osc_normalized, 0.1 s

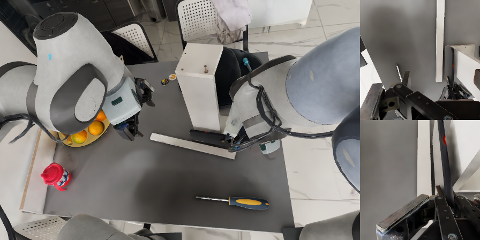R 377 -22 73, 18 61 -77, 94 -34 -5, 10. L 320 184 357, 11 -4 -99, 93 -36 12, 88. Camera -12 -15 868, 52 17 -83, -2 -98 -21

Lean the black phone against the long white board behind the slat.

[0.001, -0.002, -0.015, 0.008, 0.029, -0.004, 1.00, 0.000, 0.000, 0.000, 0.000, 0.000, 0.000, -1.00]
